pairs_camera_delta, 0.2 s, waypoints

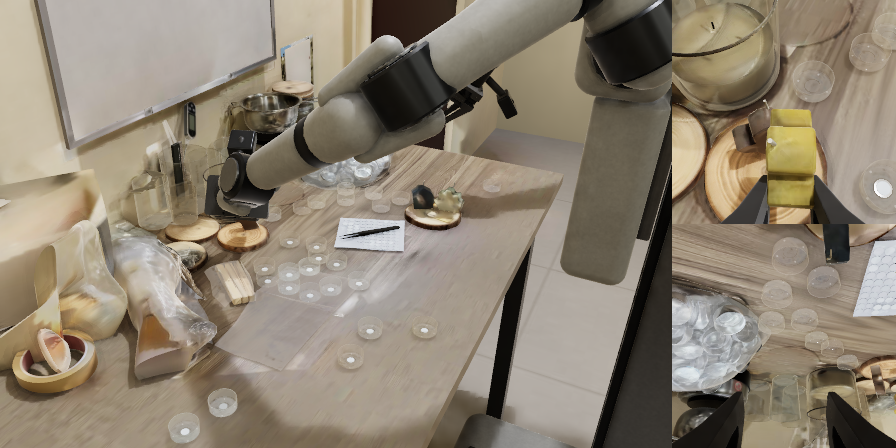R 196 -203 1225, -50 70 50, -17 49 -86, 38. L -154 -32 1122, 4 13 99, 100 6 -5, 18. Camera 611, 0 -87 -49

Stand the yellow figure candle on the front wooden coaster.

R: position x=+3 y=+2 z=-1 rotation rx=-0.4 ry=+0.5 rz=-0.1 grip=+2 | L: position x=-7 y=+12 z=+0 rotation rx=+1.7 ry=-3.8 rz=-3.7 grip=-13
